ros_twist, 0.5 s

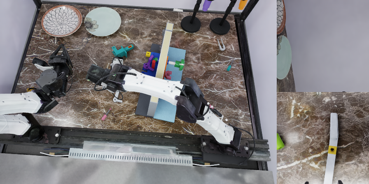R 239 78 88, 48 6 -87, -3 -100 -8, 28. L 311 291 205, 100 9 1, -1 -1 100, 37. Camera -156 -26 926, 39 1 -92, 6 -100 2

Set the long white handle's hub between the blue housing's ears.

right_twist: {linear: {x: -0.003, y: -0.004, z: -0.018}, angular: {x: -0.04, y: 0.02, z: 0.00}}
right_gripper: {position: 0.028}
left_twist: {linear: {x: 0.000, y: 0.000, z: 0.000}, angular: {x: 0.00, y: 0.00, z: 0.00}}
left_gripper: {position: 0.036}
